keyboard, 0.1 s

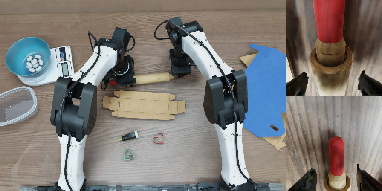R 124 852 420, 0 100 -2, 9 -2 -100, 41. L -54 867 401, 30 95 2, -13 2 99, 52. Camera 900, -1 93 36, 100 1 0

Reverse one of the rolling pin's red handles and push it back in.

R> a1 f3 w2 i1 x1 L> d1 f2 w2 i1 x1
